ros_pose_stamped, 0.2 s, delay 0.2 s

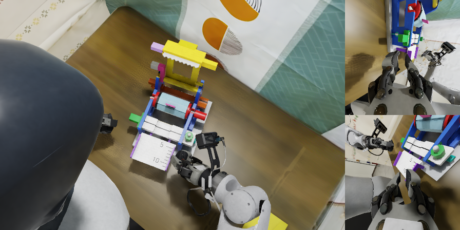R 289 -94 156, 7 90 -44, 59 -39 -71, 13. L 280 129 121, 51 -69 -51, 20 -48 86, 13. Camera 113 -203 1105, 28 19 -94, 55 -83 0
right_pose: {position: {x: 0.2892, y: -0.0940, z: 0.1558}, orientation: {x: -0.812, y: -0.245, z: -0.192, w: 0.494}}
right_gripper: {position: 0.0135}
left_pose: {position: {x: 0.2798, y: 0.1285, z: 0.1214}, orientation: {x: 0.839, y: 0.221, z: 0.185, w: 0.461}}
left_gripper: {position: 0.0126}

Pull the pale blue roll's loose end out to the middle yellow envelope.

right_pose: {position: {x: 0.3317, y: -0.0681, z: 0.1705}, orientation: {x: -0.806, y: -0.377, z: -0.195, w: 0.413}}
right_gripper: {position: 0.0124}
left_pose: {position: {x: 0.2798, y: 0.1284, z: 0.1214}, orientation: {x: 0.839, y: 0.221, z: 0.185, w: 0.461}}
left_gripper: {position: 0.0121}
